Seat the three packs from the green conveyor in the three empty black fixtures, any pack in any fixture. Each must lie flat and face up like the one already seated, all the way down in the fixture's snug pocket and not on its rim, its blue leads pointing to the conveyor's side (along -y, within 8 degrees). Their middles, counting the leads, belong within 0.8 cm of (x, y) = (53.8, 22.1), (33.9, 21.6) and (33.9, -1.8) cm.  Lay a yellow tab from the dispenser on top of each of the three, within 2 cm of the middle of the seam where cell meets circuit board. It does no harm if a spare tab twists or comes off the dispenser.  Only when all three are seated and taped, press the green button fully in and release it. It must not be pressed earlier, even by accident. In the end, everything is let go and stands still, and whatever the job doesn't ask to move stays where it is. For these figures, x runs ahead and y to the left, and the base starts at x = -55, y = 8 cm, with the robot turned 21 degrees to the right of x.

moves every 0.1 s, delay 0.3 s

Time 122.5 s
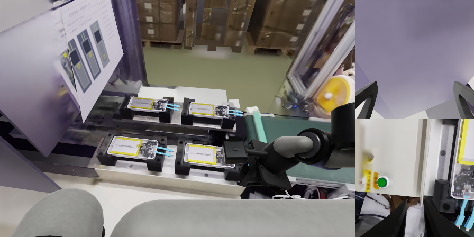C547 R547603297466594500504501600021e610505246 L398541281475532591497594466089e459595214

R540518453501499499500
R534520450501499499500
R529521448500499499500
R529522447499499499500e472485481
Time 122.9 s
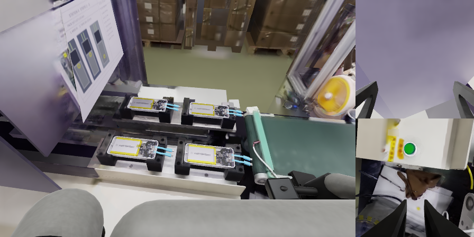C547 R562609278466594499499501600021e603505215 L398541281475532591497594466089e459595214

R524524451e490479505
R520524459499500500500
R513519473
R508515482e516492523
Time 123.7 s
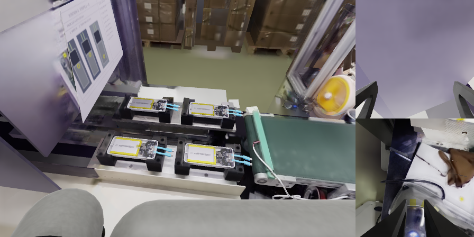C547 R575623251464593499496500600021e594502204 L398541281475532591497594466089e459595214

R505500499
R505500499
R504500499
R503500499
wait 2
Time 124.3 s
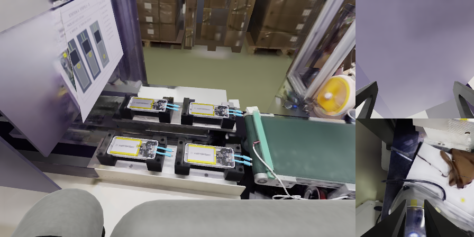C547 R575624251465594498495500600021e596502207 L398541281475532591497594466089e459595214

hold
hold
R500504500
R501510499
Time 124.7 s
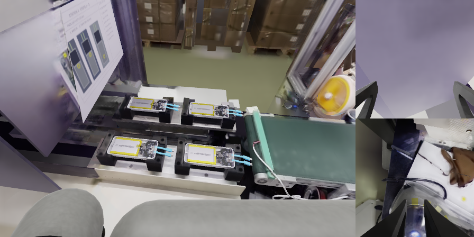C547 R576624251465594498496500600021e597502208 L398541281475532591497594466089e459595214

R499513500e524499536
R495512499e524500540
R495511498
R498510499
R498505500
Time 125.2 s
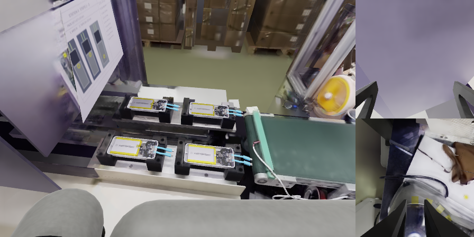C547 R577628251467594499495500600021e602502215 L398541281475532591497594466089e459595214

R496501497
R496499498e502498506
R496499498e501498505
R497498500
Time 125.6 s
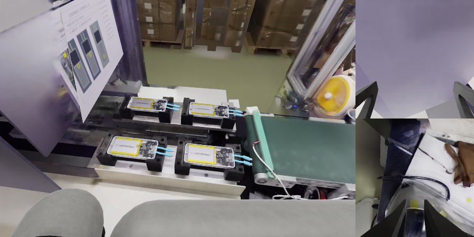C547 R577631251467594498494500600021e607503224 L398541281475532591497594466089e459595214

R498498501
R498498500
R498499500
hold
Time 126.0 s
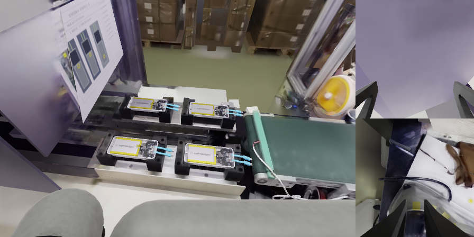C547 R577631250466594498495500600021e607503225 L398541281475532591497594466089e459595214

hold
hold
hold
hold
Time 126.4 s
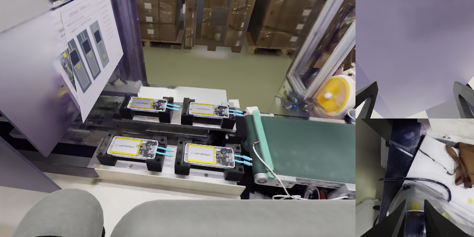C547 R577631250466594498495500600021e607503225 L398541281475532591497594466089e459595214

R499500501
R498501501
R499503501
R499504500e508502519
R500505498e508502522
R500506497
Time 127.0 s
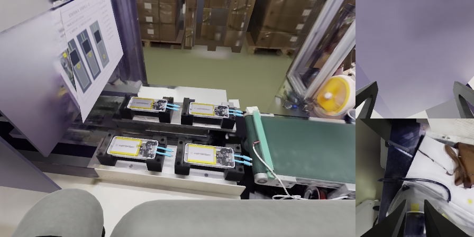C547 R576632251466594499496500600021e608503226 L398541281475532591497594466089e459595214

R500504496
hold
R503500500500500499486
R503500500500500499486
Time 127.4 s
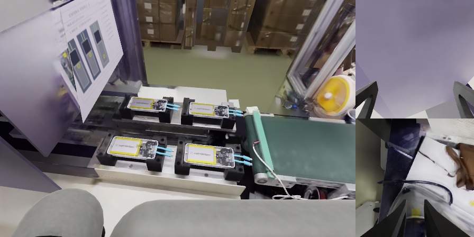C547 R575634250465594498496501600021e610505232 L398541281475532591497594466089e459595214

R503500500500500499494
R503500500
R502500500
R502500500
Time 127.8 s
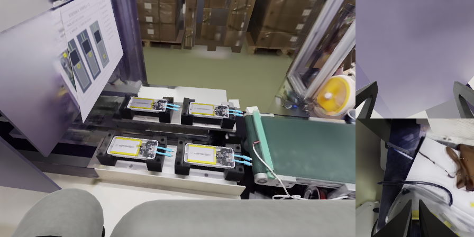C547 R575634250465594498496500600008e610505233 L398541281475532591497594466089e459595214

R502499500
R502499500
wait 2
R498499500
R495499500
R492498500
R489496500
R489487502e495489497
R490477505e488480488
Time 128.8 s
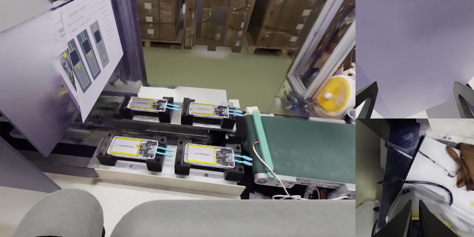C547 R575634250467594498497501600008e610504233 L398541281475532591497594466089e459595214

R491467507
R490461507497501501500
R486462531500501501500
R484467543501502501500
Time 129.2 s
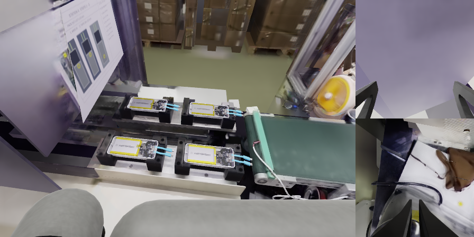C547 R573629253467594499496500600008e608501230 L398541281475532591497594466089e459595214

R478471549501503502500
R476472551501503502500e508515490
R475473552500503501500e517524496
R471472555502501502500
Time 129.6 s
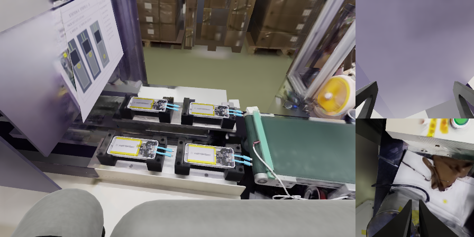C547 R568616265467594498499501600008e601495222 L398541281475532591497594466089e459595214

R467475556502500501500
R462478552501500502500
R454484548501499503500
R453488545501500502500
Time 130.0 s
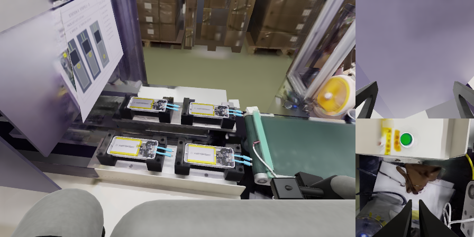C547 R561606289468595501508502600008e608502229 L398541281475532591497594466089e459595214

R449496538499500502500
R447498537500500502500e488513578
R451500531499500502500e480509567
R457497529
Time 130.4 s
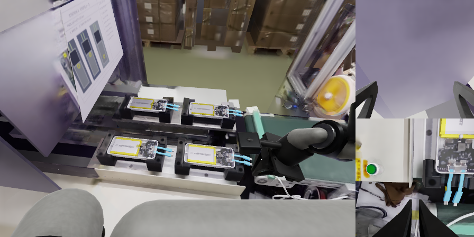C547 R548601307468595504511500599008e613507252 L398541281475532591497594466089e459595214

R467500523502499501500
R477508514
R485514502
R491514502
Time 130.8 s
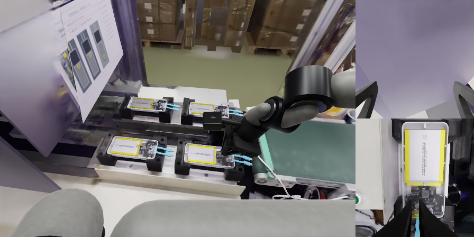C547 R532601321468594505513499599008e608513276 L398541281475532591497594466089e459595214

R493513500
R495513499e496503506
R496507499e497499503
R496501498
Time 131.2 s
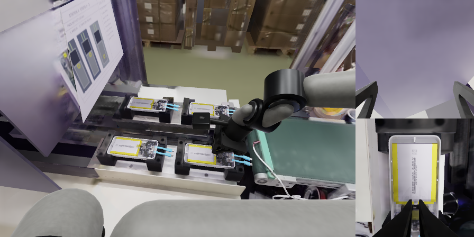C547 R527606324468595504514500599008e605517283 L398541281475532591497594466089e459595214

R500500500500500500500
R500500500
hold
hold
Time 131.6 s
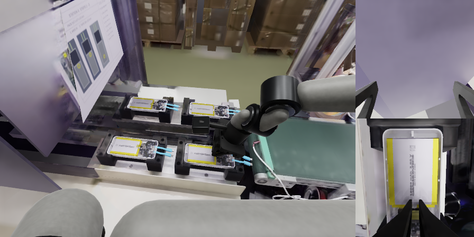C547 R528609324469595504514500599008e604519285 L398541281475532591497594466089e459595214

R499498500
R499497500
R497497499
R495497498
R493497499
R492497498
R493497498
R496498498
R497498498500500500514
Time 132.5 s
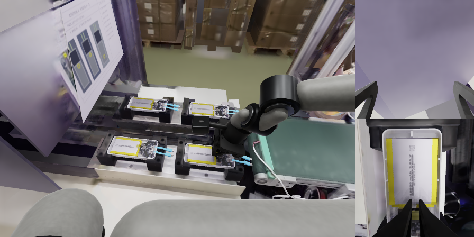C547 R528609324469595504515500599008e604519285 L398541281475532591497594466089e459595214

R497498498500500500514
R496498499500500501510
R496497499
R497498499
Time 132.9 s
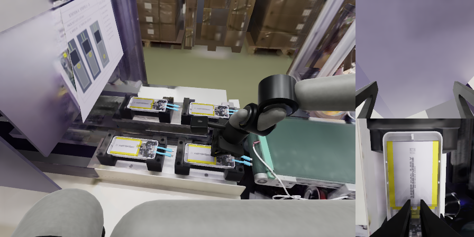C547 R527609324470595504515500599016e604519286 L398541281475532591497594466089e459595214

R498498499
R498498499
R498499499
hold
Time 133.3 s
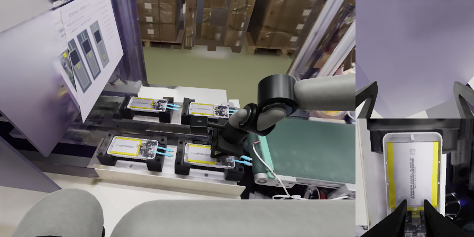C547 R527609324469595504515500599021e604519286 L398541281475532591497594466089e459595214

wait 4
R500490499500499500500
R501481497
R504479487500494500500
R510485479500490499500
R515496464500483499489
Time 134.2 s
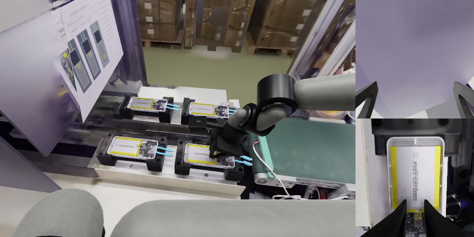C547 R526607323468595504514500599021e604518285 L398541281475532591497594466089e459595214

R517503454500479500489
R520509446499477500490e506476460
R520511445500476500500e503476461
R518521451501479499495
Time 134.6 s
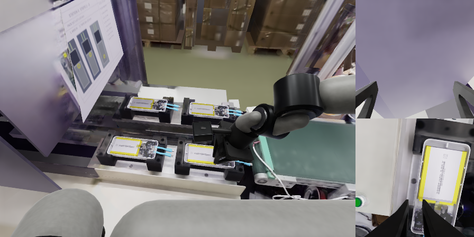C547 R528603312467594498495500600012e607511277 L398541281475532591497594466089e459595214

R515531458502483499500
R513536465500489500500
R509535473500492500500
R507526483500495499500
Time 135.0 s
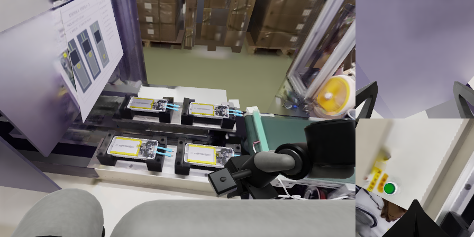C547 R534610290468594488465500594000e608506266 L398541281475532591497594466089e459595214

R505519485499496499500
R504510493
R504505498
R503501499e503502497
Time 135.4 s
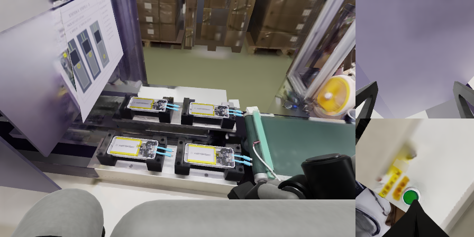C547 R536622280469594484456501590000e608511270 L398541281475532591497594466089e459595214

R503501500e503501496
R503501499
R503500501
R502499501
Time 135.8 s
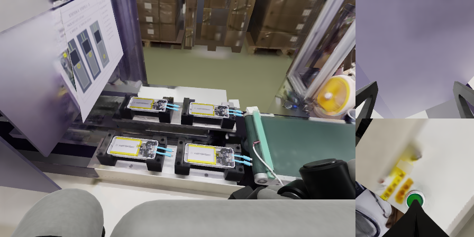C547 R537624279469594484454501589000e608513271 L398541281475532591497594466089e459595214

hold
hold
hold
hold
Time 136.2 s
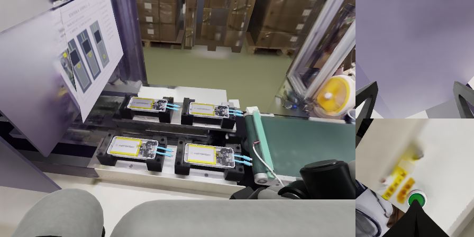C547 R537624279470594483454501589000e609513270 L398541281475532591497594466089e459595214

hold
R500501499
R499503499
R499505500
R499505501
R499505502e503507500
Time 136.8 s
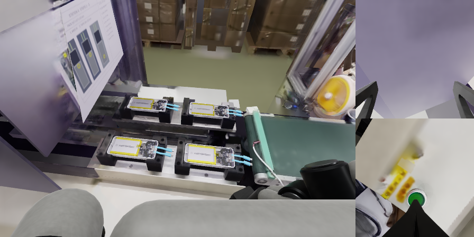C547 R537625279470594483454501589000e609513270 L398541281475532591497594466089e459595214

R499504502e504508499
R499504499
R500504497
R499504500
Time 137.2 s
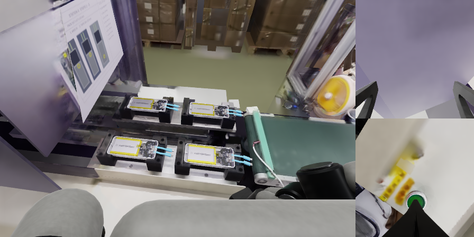C547 R537627279470594484454500589000e609516272 L398541281475532591497594466089e459595214

R500505502
R500505502
R499504502
R499503502e503506499
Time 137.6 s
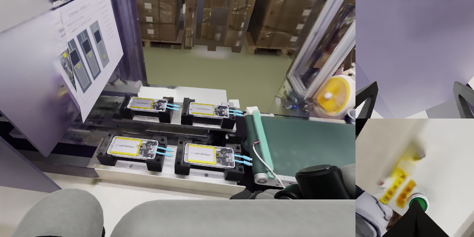C547 R537628278470594483454502589000e610518272 L398541281475532591497594466089e459595214

R499503502e503506498
R501503500
R501503499
R500503499
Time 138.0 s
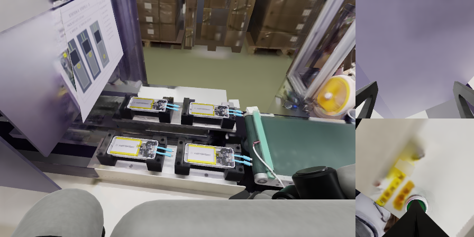C547 R537630279470594484454501589000e610520273 L398541281475532591497594466089e459595214

R501503499
R501504499
R500500500
hold
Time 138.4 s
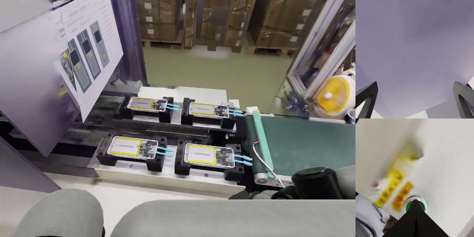C547 R536631279470594484454501589000e611520272 L398541281475532591497594466089e459595214

R500499500
hold
R500490500
R501481500
R501469501500500500540
R502464499500500500540
R500469499500501501532
R500478499500501501512
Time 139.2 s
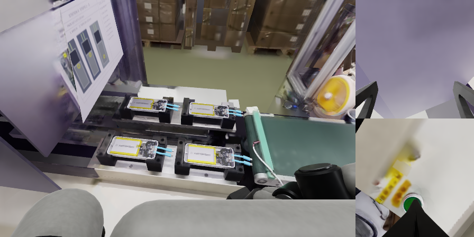C547 R536626280470594484454500589004e611517270 L398541281475532591497594466089e459595214

R501490498
R499495497
R499498496
R499499496
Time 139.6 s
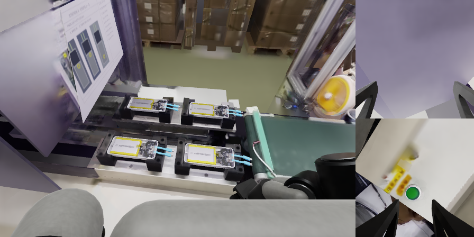C547 R537615280470594485454499589040e611510261 L398541281475532591497594466089e459595214

R499499498
hold
hold
hold
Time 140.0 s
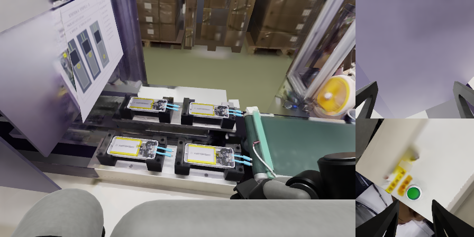C547 R537615280470594485454500589040e611509260 L398541281475532591497594466089e459595214

hold
hold
hold
hold
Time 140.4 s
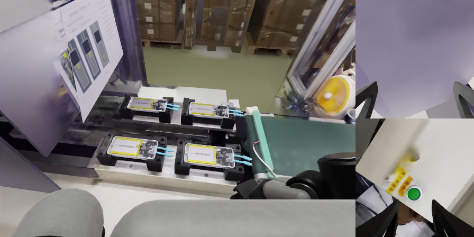C547 R536615279470594484454500589040e611509260 L398541281475532591497594466089e459595214

hold
hold
hold
hold
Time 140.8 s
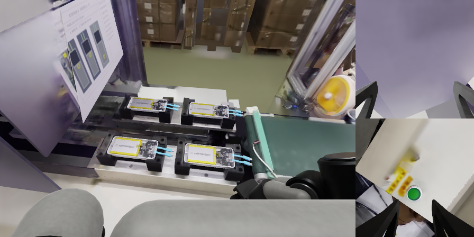C547 R536615279470594484454500589040e611509260 L398541281475532591497594466089e459595214

hold
hold
hold
hold
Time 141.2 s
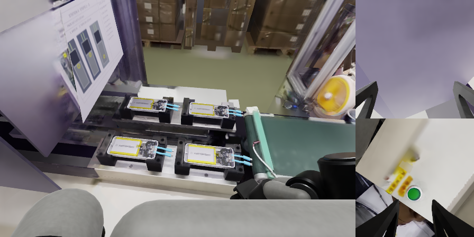C547 R536615279470594484454500589040e611509260 L398541281475532591497594466089e459595214

done
